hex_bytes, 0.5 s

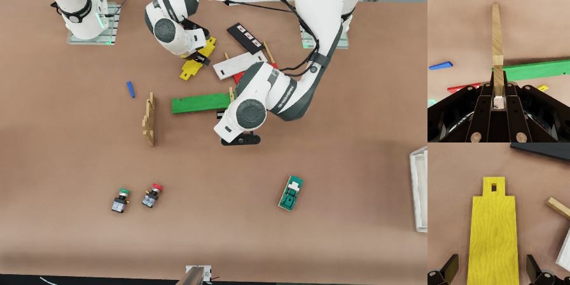R -75 1020 746, 22 90 38, 85 2 -53, 89. L 69 913 432, -2 90 43, -100 -1 -4, 11. Camera 1033, 0 94 34, 100 0 0

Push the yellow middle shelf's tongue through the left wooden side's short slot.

8028007FE7EB7EC802013800804800800800800FF7
